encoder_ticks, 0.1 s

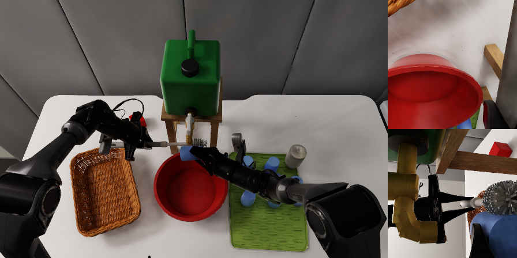R joints 22 111 -43 -45 -59 102, 358 1 192, 50 84 -18, -1 -20 -98, 37. L joints -8 106 -82 -26 57 -81, 400 152 162, 13 -42 -90, 99 -3 16, 14. Camera -6 -23 896, 54 4 -84, 5 -100 -2
2301,3313,1561,1532,1379,3213,37,1960,3257,1117,1748,2702,1124,14

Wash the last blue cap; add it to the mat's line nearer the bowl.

2301,3313,1561,1532,1378,3213,0,1916,3248,1111,1762,2690,1073,0
